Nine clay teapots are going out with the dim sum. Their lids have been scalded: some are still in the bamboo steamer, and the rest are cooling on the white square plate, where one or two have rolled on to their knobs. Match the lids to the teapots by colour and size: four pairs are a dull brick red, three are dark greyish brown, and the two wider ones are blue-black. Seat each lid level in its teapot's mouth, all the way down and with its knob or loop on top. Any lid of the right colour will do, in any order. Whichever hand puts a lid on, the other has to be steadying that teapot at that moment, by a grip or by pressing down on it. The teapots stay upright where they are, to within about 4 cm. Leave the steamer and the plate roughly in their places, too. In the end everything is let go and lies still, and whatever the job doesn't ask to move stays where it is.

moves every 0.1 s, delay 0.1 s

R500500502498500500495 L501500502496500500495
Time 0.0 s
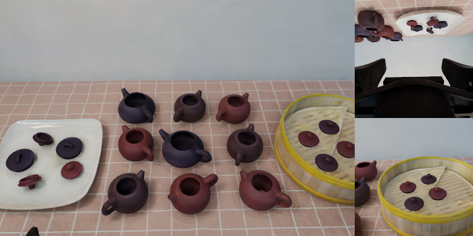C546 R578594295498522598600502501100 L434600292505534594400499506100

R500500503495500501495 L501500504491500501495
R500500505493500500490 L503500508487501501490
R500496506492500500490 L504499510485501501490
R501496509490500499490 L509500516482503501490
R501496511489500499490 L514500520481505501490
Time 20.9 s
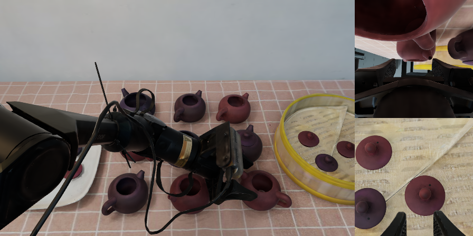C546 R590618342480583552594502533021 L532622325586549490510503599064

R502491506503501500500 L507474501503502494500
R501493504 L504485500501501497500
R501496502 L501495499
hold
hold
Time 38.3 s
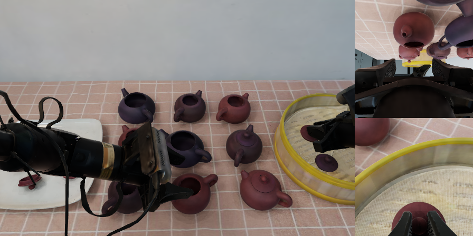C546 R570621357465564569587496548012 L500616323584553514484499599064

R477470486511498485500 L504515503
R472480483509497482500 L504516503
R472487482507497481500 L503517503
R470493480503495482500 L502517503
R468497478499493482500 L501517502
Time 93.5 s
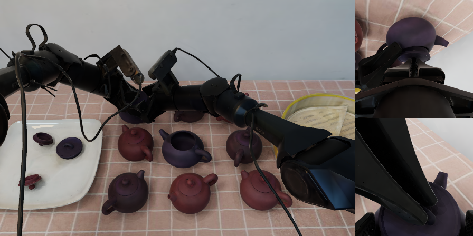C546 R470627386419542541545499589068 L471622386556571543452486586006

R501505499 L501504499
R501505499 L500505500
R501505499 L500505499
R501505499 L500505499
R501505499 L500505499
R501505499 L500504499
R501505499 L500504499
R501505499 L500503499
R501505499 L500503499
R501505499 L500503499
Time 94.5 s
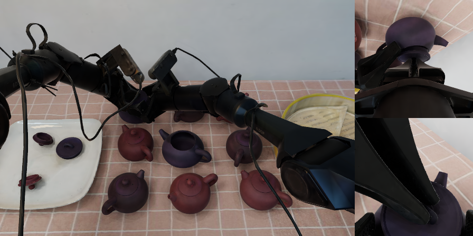C546 R470627386419542541545499589068 L471622386556572542452486587006

R501505499 L500503499
R501505499 L500503499
R501505499 L500503499
R501505499 L500502499
R501505499 L500503499
R501505499 L500502499
R501505499 L500502499
R501505499 L500502499
R501505499 L500502499
R501505499 L500502499
R501505499 L500502499
R501505499 L500502499499500500514
R501505499 L500502499499500500508
R501505499
R501505499 L500497500
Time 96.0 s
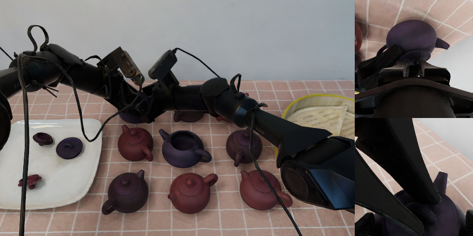C546 R470627386419542541545499589068 L471624386556572541452487587016

R501505499 L500497501
R501505499 L500497501
R501505499 L500497501
R501505499 L499490500502500500500
R501505499 L498482499503499500500
R501505499 L493471495504499500500
R501505499 L488459493505498500500
R500499500500499500500 L479460487504498501517
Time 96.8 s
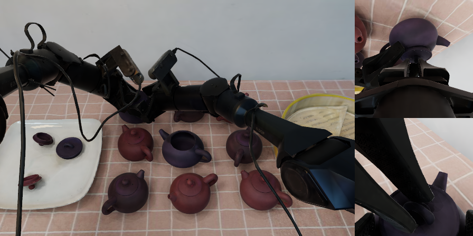C546 R470627386419542541545499589068 L471620384555572542453486587015

R500494501 L469466483503498502517
R500490502501499501500 L465475481501499502509
R499475503504499502500 L469484484500500502500
R498461504506499503500 L475488486500501502500
R498462504506499503500 L484491492
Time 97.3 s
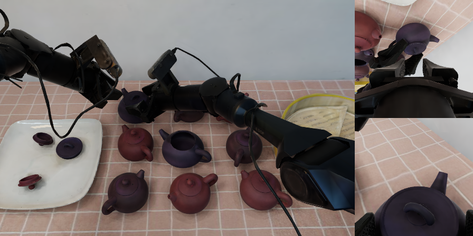C546 R470627386420543541545499589068 L461611377553573542452485586031

R503451501506501502500 L487492493501501502500
R508437498506503500500 L486491493
R509432497506503500500 L486491493501501501500
R511433497507507496500 L483491491501501501500
R513440494506511492500 L482492489500501502500
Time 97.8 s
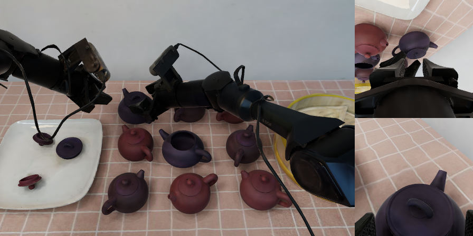C546 R474622384423548542547498588068 L456611374552575540454486588031

R514449493508514488500 L480492488500501502500
R513453492510515488500 L479492488500502502500
R514455492514514490500 L478492488500502502500
R516454492517513493500 L478492487
R521454488521508497500 L479492487500501502500
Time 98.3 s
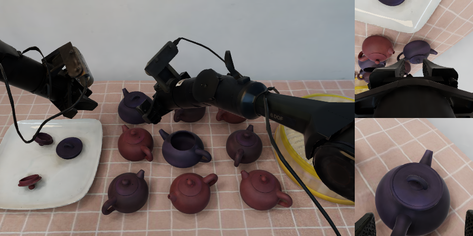C546 R480619377444561556559482579068 L449611368551578537456487589031

R525453484525504501500 L481492488
R520453490523501504500 L486492491
R515453491520496510500 L485493491500501501500
R513453490517492513500 L483493490
R513454490511488517500 L480493488500501501500
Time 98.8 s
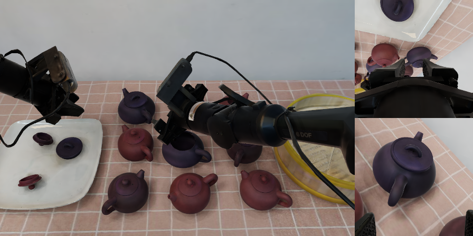C546 R490618368448552568558464573068 L443610364551579534458488590031

R513455492506485518500 L479493488500501502500
R510457493500483518500 L479493487
R509459492496482516500 L480493486499501502500
R509462491493482512500 L480494486
R509464491492482509500 L481496487499500501500
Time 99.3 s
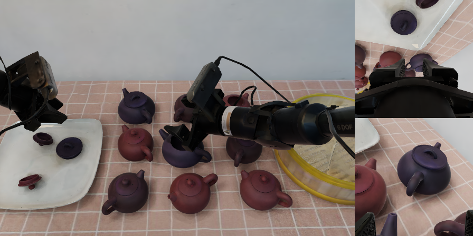C546 R496616361427544552547478585068 L435610358549581531459490591031

R511465491492482507500 L481497488499500500500
R513465491493482506500 L482498488499501500500
R516473488494487505500 L483498488499501500500
R516479488496492504500 L485498489
R513481491498496504500 L488497491499500500500
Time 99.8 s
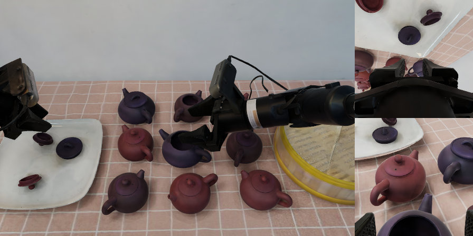C546 R501615353415547524528500596068 L428611353549583528460494591031

R507482499502498503500 L494501495499501500500
R501480506505499503500 L499504498499502499500
R498479510507500503500 L501506500499502499500
R498480511507501503500 L502508501498502499500
R498480512507501503500 L503507502
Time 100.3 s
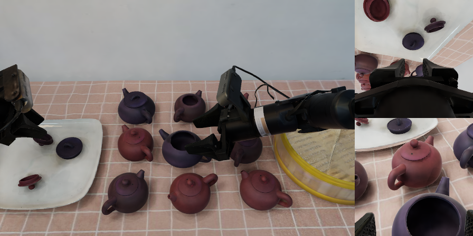C546 R503618349414547518524506597068 L427614351550583524461497592031

R497479512507501503500 L503505503499502499500
R496479512507501503500 L504505504
R496478513507501503500 L504505504500503499500
R496476513508501503500 L503502503
R497474513508502503500 L502499503
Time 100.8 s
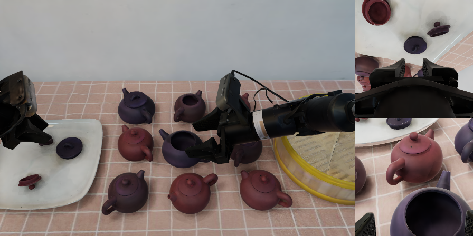C546 R503621349414548518524506597068 L427618351551583521462500593031

R497472514508502503500 L501497503
R497473513508502503500 L501496503
R498473513507502503500 L501496503
R498475512507501502500 L501497502
R499480509505501502500 L501498501
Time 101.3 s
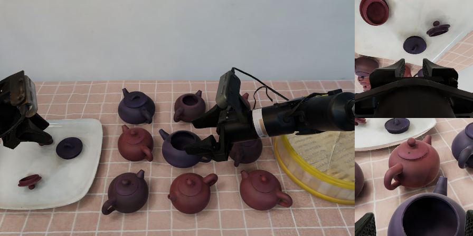C546 R503618350413546520524504597068 L428618352551583520463500593031

R499489505503501501500
R500497502
hold
hold
hold
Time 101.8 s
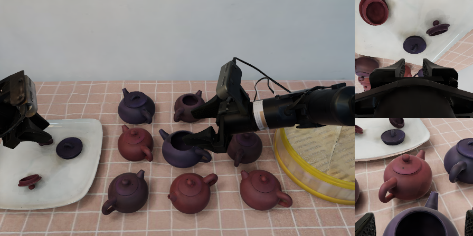C546 R502614352413544522525501597068 L428617352552583520464500593031

L504508503
L509517506
L514529509
L516538510
L514535509
L511529508
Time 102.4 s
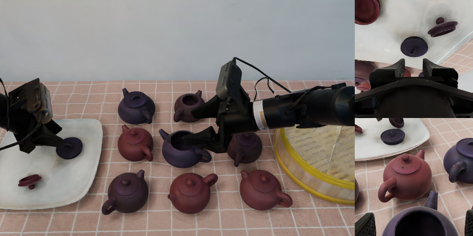C546 R502614352413544522525501597068 L433625354553583520465500594031

L505517505
L501510503
L499506501
L498505500
L498512499499498500495
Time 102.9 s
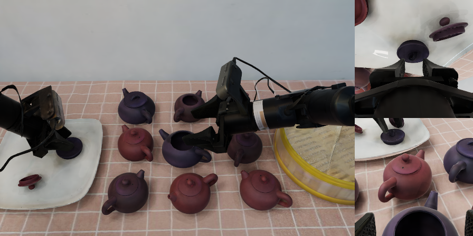C546 R502614352413544522525501597068 L435630356552583520465499594031

L498518498499498500495
L498510499499499500490
L498498500500499501490
L498496500500499501490
L498497500500499501491
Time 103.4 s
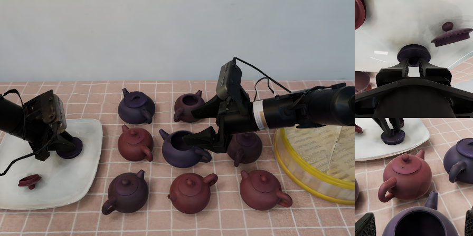C546 R502614352413544522525501597068 L435632355553582520464500593017

L498497500500499501492
L498498500500499501494
L498499500499499501495
L498499500500500501495
L498499500500500501495
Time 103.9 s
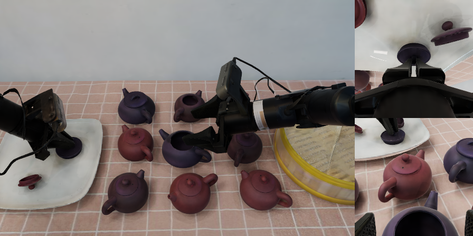C546 R502614352413544522525501597068 L435632356553582521464500593007

L498499500500500501495
R499503500 L498490500502500501505
R498506501 L499482501504500502500
R497510502 L502469501507500502500
R497513502 L505461500507500503500
